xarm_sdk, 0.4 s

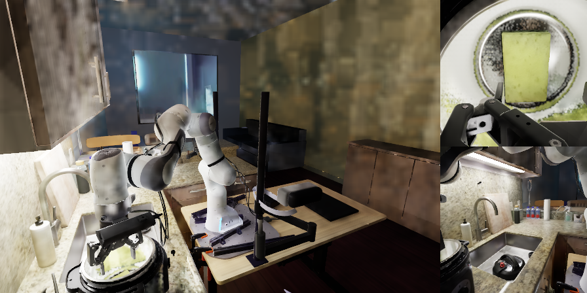R 496 420 340, 2 2 -100, 94 35 2, 83. Camera 448 1038 834, -40 -89 -24, -91 41 0
arm.set_servo_cartesian([496.5, 419.8, 339.7, 178.7, -0.5, 110.3])
arm.set_gripper_position(807)

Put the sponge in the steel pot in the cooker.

arm.set_servo_cartesian([484.4, 413.3, 424.8, 178.3, 0.4, 111.3])
arm.set_gripper_position(802)
